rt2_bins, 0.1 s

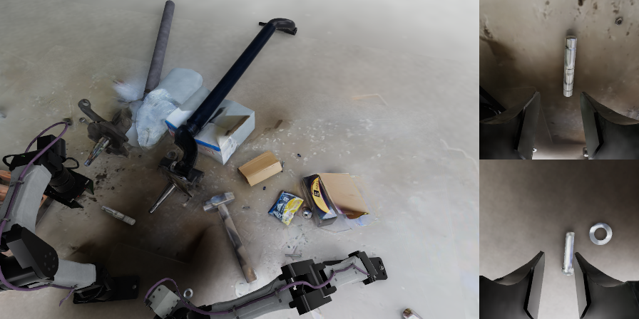R -85 159 46, 38 51 -77, 78 -62 -3, 34. L 259 466 156, 10 23 -97, 89 -46 -2, 46. Camera -125 -30 945, 53 -2 -85, -7 -100 -1

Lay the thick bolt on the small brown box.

0 128 128 128 128 128 128 157 128 128 128 128 128 128 120
